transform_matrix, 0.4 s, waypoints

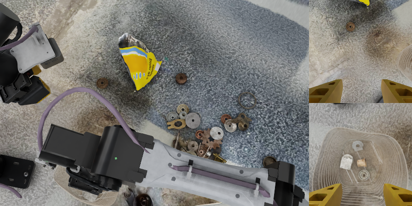R 30 138 164, 1 36 -93, 100 -8 -1, 44. L 173 263 235, 26 -31 -91, -77 -64 0, 42. Camera -50 -17 842, 34 7 -94, 19 -98 0
right matrix: 0.077 0.997 0.015 0.030 0.928 -0.077 0.364 0.138 0.364 -0.015 -0.931 0.164; gripper: 0.044
left matrix: 0.585 -0.768 0.261 0.173 -0.702 -0.640 -0.311 0.263 0.406 -0.002 -0.914 0.235; gripper: 0.042

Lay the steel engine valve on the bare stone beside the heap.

right matrix: 0.536 0.841 0.075 0.074 0.806 -0.536 0.252 0.080 0.252 -0.074 -0.965 0.195
left matrix: 0.585 -0.768 0.262 0.172 -0.702 -0.641 -0.310 0.263 0.406 -0.003 -0.914 0.235
